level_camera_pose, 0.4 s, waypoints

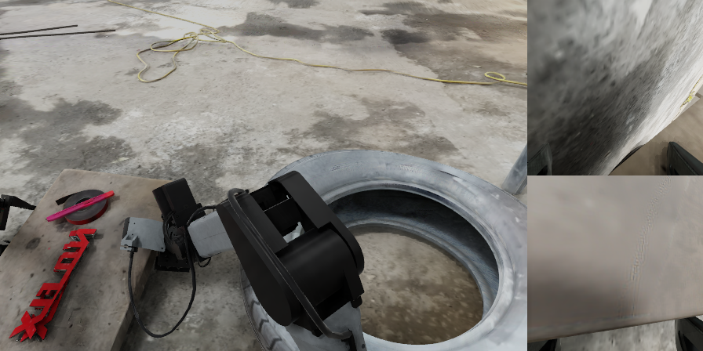R -196 574 555, -45 66 60, 7 -64 76, 72. L -508 582 607, 60 61 52, 13 -72 69, 73. Camera 630, 0 59 81, 100 0 0
R451644389455566560507436576072 L373646402560561552513428569073

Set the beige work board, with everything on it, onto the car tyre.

R446638386453564561508434575078 L379641403564556552511426566078
